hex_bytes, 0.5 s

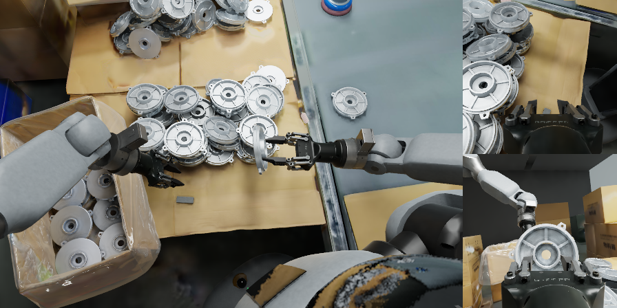R 82 735 318, -100 -6 3, 2 12 99, 49. L -137 827 276, 51 86 4, 29 -13 -95, 37. Camera 983, 0 92 38, 100 0 0

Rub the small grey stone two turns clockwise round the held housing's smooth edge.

7BE8267AE790786710F3F61480E9F080A563A7AA4D
